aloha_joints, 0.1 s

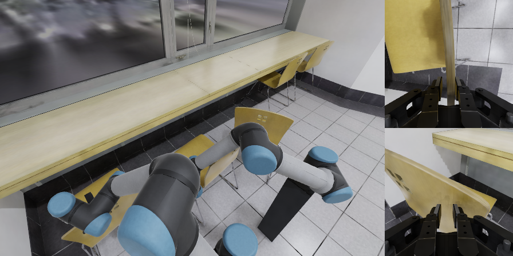R joints -132 -28 78 -202 -91 0, 505 448 45, 60 65 -46, 73 -68 0, 20. L joints -149 -62 105 -145 -96 119, 488 725 66, 24 2 -97, -97 -2 -24, 20. Camera -70 564 941, 58 -46 -68, -62 -78 0
[-2.593, -1.084, 1.831, -2.539, -1.681, 2.080, 0.24, -2.310, -0.483, 1.356, -3.533, -1.582, 0.008, 0.23]

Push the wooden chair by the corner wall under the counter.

[-2.616, -1.054, 1.768, -2.517, -1.678, 2.061, 0.24, -2.337, -0.464, 1.308, -3.499, -1.566, -0.005, 0.24]
